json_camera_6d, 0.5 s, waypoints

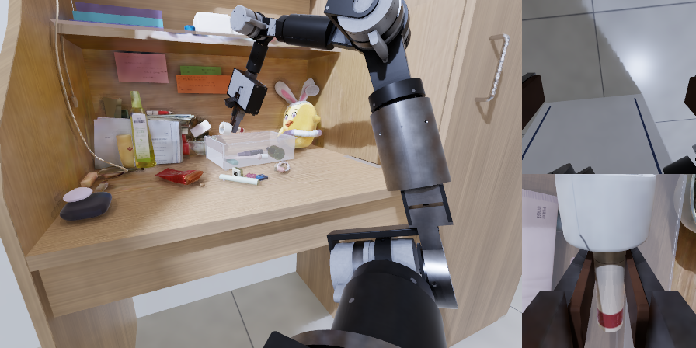R -89 -152 809, -35 80 48, -48 -60 64, 14. L -353 349 -49, -2 97 26, 28 26 -93, 74. Base. Head -62 17. Camera 215, -1 -95 -31
{"right": {"position": [-0.089, -0.152, 0.809], "rotation": [-0.802, 0.003, -0.598, -0.482, -0.596, 0.643], "gripper": 0.014}, "left": {"position": [-0.353, 0.349, -0.049], "rotation": [0.960, -0.051, 0.275, 0.278, 0.257, -0.925], "gripper": 0.074}, "base": [0.000, 0.000, 0.000], "head": [-1.080, 0.299]}

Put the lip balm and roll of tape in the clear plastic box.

{"right": {"position": [-0.102, -0.157, 0.835], "rotation": [-0.794, 0.030, -0.607, -0.481, -0.642, 0.598], "gripper": 0.008}, "left": {"position": [-0.353, 0.349, -0.049], "rotation": [0.960, -0.049, 0.275, 0.278, 0.258, -0.925], "gripper": 0.074}, "base": [0.000, 0.000, 0.000], "head": [-1.078, 0.299]}
